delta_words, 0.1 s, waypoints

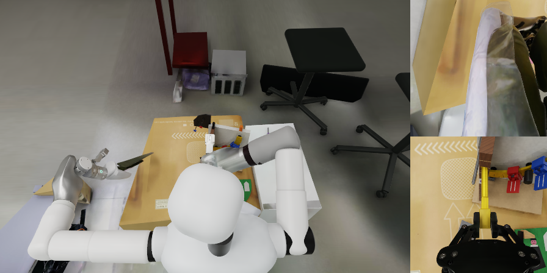R 7 1071 610, 2 73 69, 100 1 -4, 15. L -406 1137 527, 47 86 21, 83 -51 23, 70. Camera 1250, -1 83 56, 100 1 0

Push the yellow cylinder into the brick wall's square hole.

R right 13 down 4 near 2 tipnear 4 ccw 3 close 15 L left 1 tipaway 0
